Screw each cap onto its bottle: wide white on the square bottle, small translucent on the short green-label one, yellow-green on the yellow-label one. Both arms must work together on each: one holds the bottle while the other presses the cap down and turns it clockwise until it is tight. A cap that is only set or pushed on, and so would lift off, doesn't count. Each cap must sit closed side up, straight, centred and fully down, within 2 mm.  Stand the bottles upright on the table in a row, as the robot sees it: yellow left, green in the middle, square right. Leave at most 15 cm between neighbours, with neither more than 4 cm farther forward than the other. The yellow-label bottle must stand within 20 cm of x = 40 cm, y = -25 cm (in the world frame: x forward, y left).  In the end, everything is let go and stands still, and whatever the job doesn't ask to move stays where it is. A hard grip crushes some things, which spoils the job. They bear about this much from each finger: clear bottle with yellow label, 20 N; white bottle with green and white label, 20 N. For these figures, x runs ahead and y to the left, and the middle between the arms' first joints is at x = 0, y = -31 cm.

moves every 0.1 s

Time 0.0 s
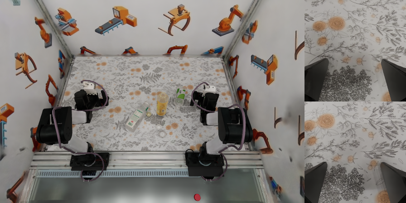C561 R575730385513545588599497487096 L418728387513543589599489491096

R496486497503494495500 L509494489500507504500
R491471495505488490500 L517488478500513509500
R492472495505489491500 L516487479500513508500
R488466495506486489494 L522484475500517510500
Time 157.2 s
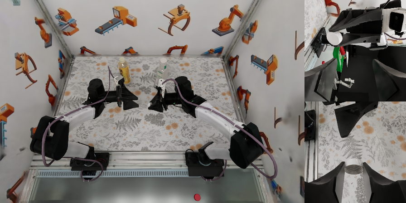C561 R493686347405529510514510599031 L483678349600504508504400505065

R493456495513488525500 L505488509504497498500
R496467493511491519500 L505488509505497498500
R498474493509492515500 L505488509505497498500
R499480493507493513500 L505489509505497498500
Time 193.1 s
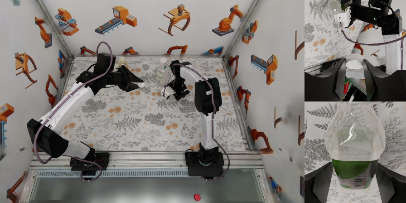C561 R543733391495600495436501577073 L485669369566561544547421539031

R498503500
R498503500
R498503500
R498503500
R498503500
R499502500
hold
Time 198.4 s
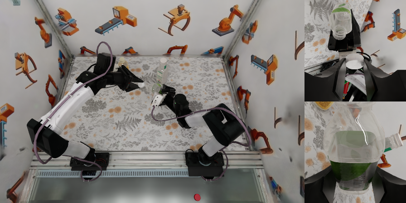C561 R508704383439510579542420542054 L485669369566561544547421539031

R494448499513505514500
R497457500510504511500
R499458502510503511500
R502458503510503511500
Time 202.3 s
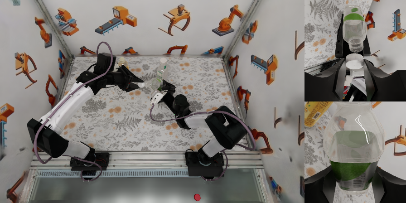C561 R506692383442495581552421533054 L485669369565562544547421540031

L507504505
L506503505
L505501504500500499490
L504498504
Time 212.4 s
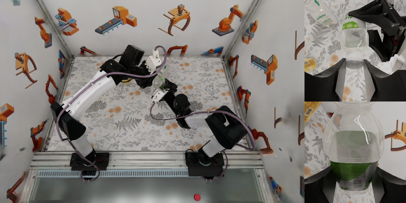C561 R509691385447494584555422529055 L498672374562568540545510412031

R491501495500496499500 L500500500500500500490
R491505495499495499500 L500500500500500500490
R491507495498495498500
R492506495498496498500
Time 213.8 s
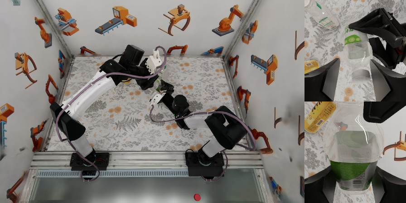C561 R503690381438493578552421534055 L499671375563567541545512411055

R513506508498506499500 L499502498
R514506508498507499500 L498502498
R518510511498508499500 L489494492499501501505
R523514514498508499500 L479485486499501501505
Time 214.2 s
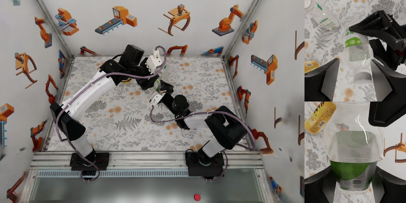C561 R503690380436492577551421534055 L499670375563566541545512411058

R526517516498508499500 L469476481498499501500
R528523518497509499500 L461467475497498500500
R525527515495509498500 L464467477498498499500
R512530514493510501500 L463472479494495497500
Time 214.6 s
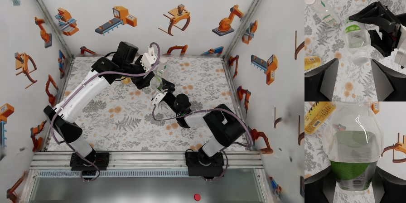C561 R505690383437490577552421532055 L493663372564565541546511412060

R502531514492512505500 L463482479489491496500
R490532517490515510500 L463490481484489495500
R481525519490518515500 L464491481483487494500
R485514522492520517500 L469490480485488493500
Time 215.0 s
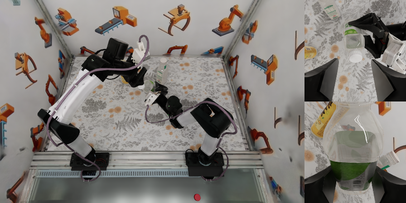C561 R494697383438491578557427537055 L486662372562567541555500416060

R490513527492523519500 L470487478484488492500
R493518530490525520500 L468486477483486491500
R501520527490523516500 L472489479485489493500
R502524530489523517500 L472489478484488492500
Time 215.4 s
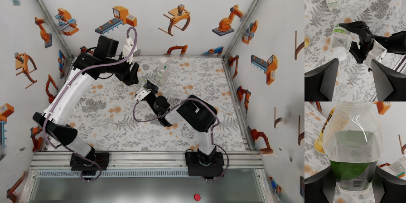C561 R483697388447485584572439534055 L479660371562567541564486425060

R503526535488524519500 L471488477483487491500
R501530545487525521500 L475489478486490493500
R504535547485524522500 L482490478490493495500
R512539550484523521500 L490491478494497497500
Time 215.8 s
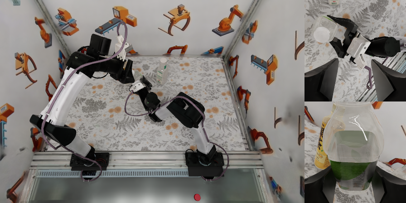C561 R475696399462479590587460528055 L474658370563567540570475433060

R518544552483523519500 L491493479495499498500
R522546542484519512500 L491493480496499499500
R528550545483519510500 L491494481496499499500
R531552549483519510500 L491494482496499500500
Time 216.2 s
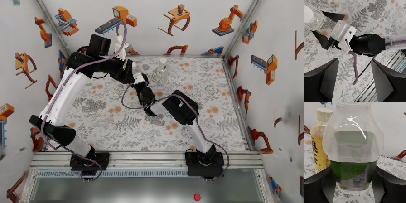C561 R473697409474479594595480522055 L475658370563567540570474433060

R529550548484519509500 L491494482497499500500
R530556543484518507500 L491494482497499500500
R529560535484516505500 L490494483497499500500
R527561530485515504500 L490495483497499500500
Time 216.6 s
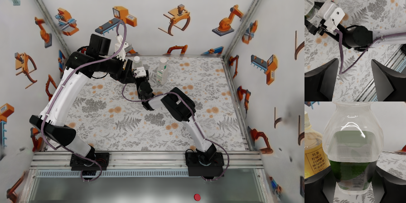C561 R475701420482481597598493517055 L475658370563567540570474433060

R527556523486514501500 L490495483497499500500
R527553518488513499500 L491495483497499500500
R527551515489513498500 L491495483497499500500
R527551514490512497500 L490495483497499500500
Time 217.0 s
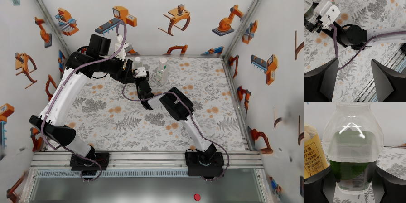C561 R474706422484484597599497516055 L475658370563567540570474433060

R528551514490512497500 L490495483497499500500
R528548513491512497500 L490494483497499500500
R528545513492512497500 L491495482497499500500
R528543513492512498500 L491494482497499500500
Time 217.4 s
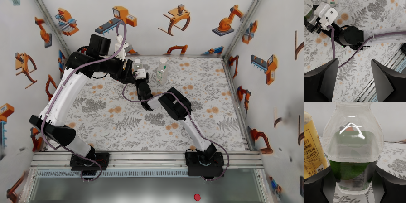C561 R474711422484487598599496516055 L475658370563567540570474433060

R529541513493512498500 L491495483497499500500
R529537513493513498500 L490494483497499500500
R529533512494513498500 L490494483497499500500
R529531512494512499500 L490494483497499500500
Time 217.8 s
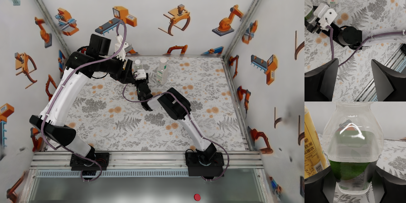C561 R474713423484488598599496515055 L475658370563567540570474433060

R529531511494512498500 L490494483497499500500
R529531511494512498500 L490494483497499500500
R529531511494512498500 L492495485
R529531511494512498500 L493496487
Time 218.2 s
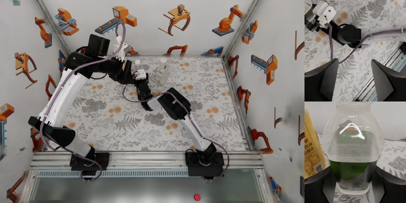C561 R474713423484488598599496515055 L474658368563567540570474433060

R529531511494512498500 L494497488
R526528509494511499500 L494497488
R519518506496509499500 L494497488
R509508502497505500500 L494497488
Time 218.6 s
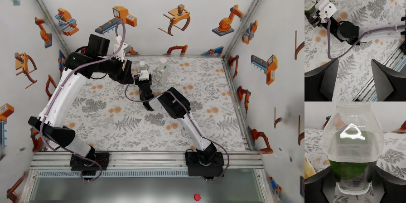C561 R481720426492491599600495508055 L474657368563567539570474434060

R503504500498503500500 L494497488
R502504499498502499500 L494497490
R502504499498502499500 L496499493
R502504499498502499500 L498501497
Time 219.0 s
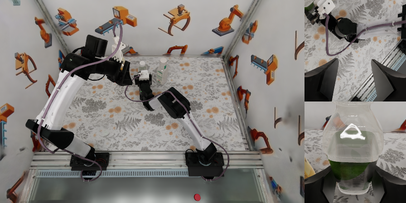C561 R481720426492491599600496507055 L473656365563567539570473434060

R502504499498502499500 L499503500
R502504499498502499500 L499502500
R502504499498502499500 L499502501
R502504499498502499500 L499502501
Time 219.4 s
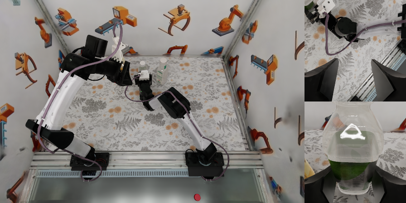C561 R481720426493491599600496506055 L473656365563567539570473434060

R501503499 L499502501
R501503499 L499502501
R500502500 L499502501
L499502501
L499502501
L499502501
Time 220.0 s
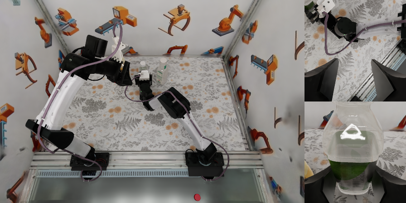C561 R482720426494492600600496505055 L472656365563567539570473434060

R499506499 L499502501
R499511499 L500502501
R500514500 L500502501
R500517500
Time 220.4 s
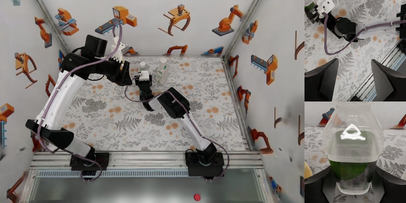C561 R482723426494494600600495505055 L472656365563567539570472434060

R500512500
R500504500
R500499500502500501514
R500499499502500501509
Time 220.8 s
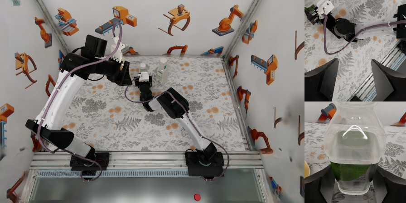C561 R482725426494494600600494505062 L472656365563567539570472434060

R500498499502500501515
R500497499502500501510
R500497498502500501517
R500495497502500501511
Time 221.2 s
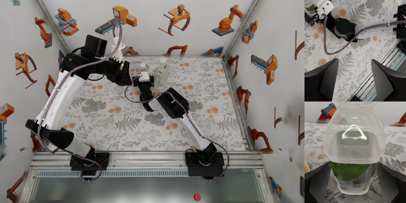C561 R482725426494494600600494505083 L472656365563567539570472434060

R502486483502500501506
R503478470
R504465457
R500443453504500504500
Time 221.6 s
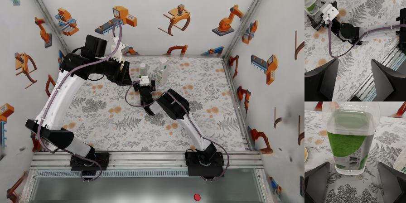C561 R483728418494500600599490506086 L472656365563567539570472434060

R499422456507500506500
R501434472507501506500
R506440473506502505500
R508466481503502501500
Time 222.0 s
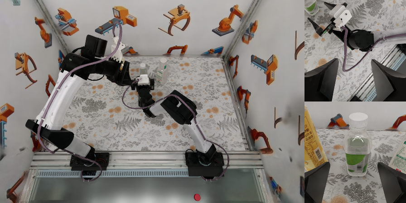C561 R482709409494494600600496506086 L472656365563567539570472434060

R509481485
R504486491
R505489493
R505489493
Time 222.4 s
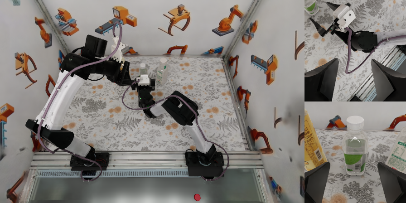C561 R482707407495493600600496504086 L472656365563567539570472434060

R504489493
R504489493
R504489494
R504489494
R504489493
R504489493
R504489494
R504489494
R504489494
R504489494
R504489494
R502489495
R501490496
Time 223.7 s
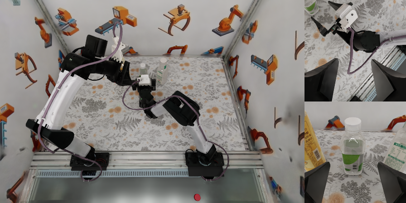C561 R483706406496493600600495504086 L472656365563568539570472434060

R499494497
R500498498
R500499498
R500499498
R500499498
R500499498
R500498499
R500498499
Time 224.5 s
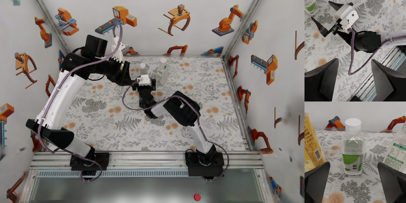C561 R483706406495493600600494504086 L472656365563568539570472434060

R499497499
R499497499
R500497499
R500497500
R500497500
R500497500
R500497500
R500497500
R500497500
R500497500
R500497500
hold
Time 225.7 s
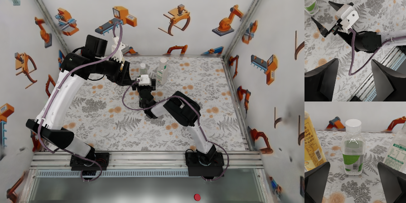C561 R483705406495493600600494505086 L472656365563568539570472434060

done
